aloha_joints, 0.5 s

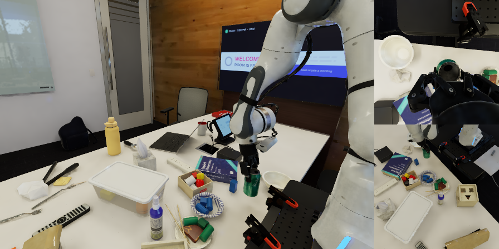R joints -12 21 -13 -148 -1 153 -25, 314 -178 149, -28 3 -96, 2 100 2, 68. Camera 92 549 642, 61 -72 -34, -76 -65 3
[-0.204, 0.363, -0.231, -2.581, -0.024, 2.674, -0.429, 0.78]

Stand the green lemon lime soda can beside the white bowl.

[-0.301, 0.478, -0.259, -2.594, -0.039, 2.835, -0.538, 0.77]
